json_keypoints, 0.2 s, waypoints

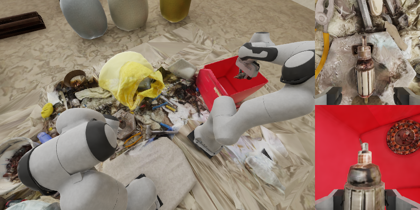R 137 -769 303, -31 16 -94, 80 -50 -35, 46. L 453 198 150, 11 -27 -96, 94 34 1, 61. Camera 35 117 1051, 35 -27 -90, -61 -79 0
{"right": {"points": [174.5, -788.0, 415.1, 111.0, -752.9, 313.9, 163.7, -785.8, 291.1]}, "left": {"points": [440.2, 230.5, 265.0, 491.5, 211.5, 150.8, 415.3, 183.9, 149.9]}}

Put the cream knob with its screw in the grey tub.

{"right": {"points": [178.8, -788.7, 363.9, 135.4, -765.7, 253.9, 151.8, -776.0, 247.2]}, "left": {"points": [438.8, 245.1, 257.9, 485.5, 221.8, 142.5, 405.0, 212.7, 140.2]}}
